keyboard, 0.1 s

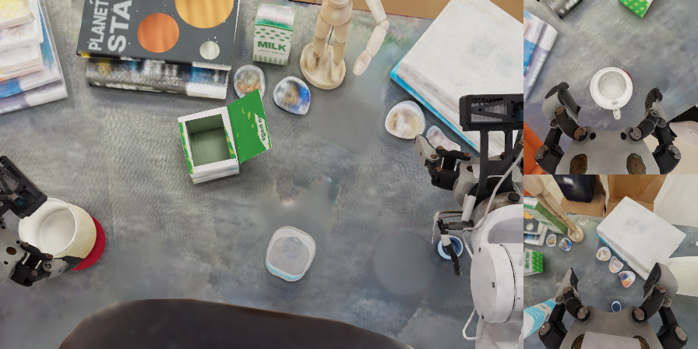R 257 855 237, -4 61 79, 100 2 3, 120. L -286 923 134, 42 79 46, 74 0 -68, 120. Camera 1022, 0 98 21, 100 0 0

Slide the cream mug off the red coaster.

L> f6
